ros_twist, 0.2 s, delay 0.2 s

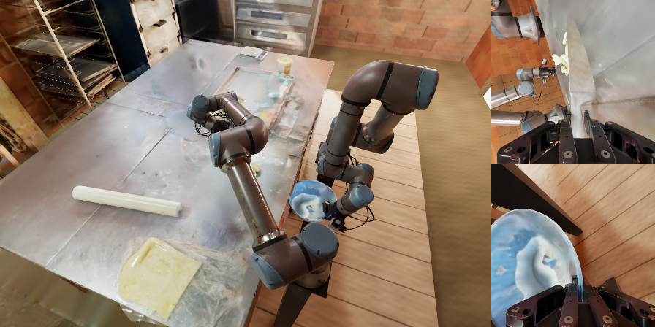R -43 -5 -110, 25 -17 -95, -79 53 -31, 6. L 448 -173 65, -92 0 -40, 38 -29 -88, 25. Camera 77 727 949, 25 -63 -73, -93 -37 0

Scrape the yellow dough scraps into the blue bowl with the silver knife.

right_twist: {linear: {x: 0.000, y: 0.000, z: 0.000}, angular: {x: 0.00, y: 0.00, z: 0.00}}
right_gripper: {position: 0.000}
left_twist: {linear: {x: 0.000, y: 0.000, z: 0.000}, angular: {x: 0.00, y: 0.00, z: 0.00}}
left_gripper: {position: 0.000}
